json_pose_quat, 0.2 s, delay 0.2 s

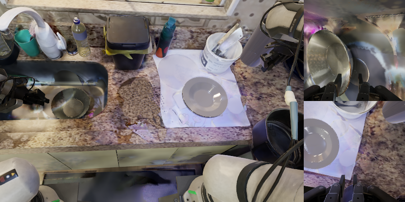R 413 -533 285, 2 -10 -99, 24 -96 10, 19. L 474 402 -95, 3 -56 -83, -5 83 -56, 34. Camera -16 0 844, 46 -13 -88, -7 -99 11
{"right": {"position": [0.413, -0.533, 0.285], "rotation": [0.052, 0.991, 0.123, 0.003], "gripper": 0.019}, "left": {"position": [0.474, 0.402, -0.095], "rotation": [0.008, -0.029, 0.956, -0.293], "gripper": 0.034}}

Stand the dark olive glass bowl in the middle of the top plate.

{"left": {"position": [0.471, 0.373, -0.137], "rotation": [0.010, -0.035, 0.955, -0.295]}}
